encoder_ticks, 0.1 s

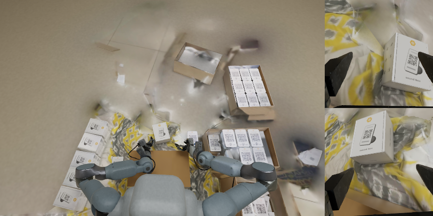R joints 2 32 -85 102 100 7 10, 460 -120 205, 54 52 -66, 34 -85 -39, 86. L joints 30 -49 54 -107 -84 -32 -69, 478 142 214, 79 11 -61, 39 -85 35, 85. Camera 27 -15 1568, 48 3 -88, 5 -100 -1
2066,2415,1077,3213,3181,2129,2158,86,2390,1496,2662,833,1096,1682,1269,85

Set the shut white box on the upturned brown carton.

2046,2511,1148,3077,3346,2085,2127,79,2404,1461,2571,919,933,1670,1394,79
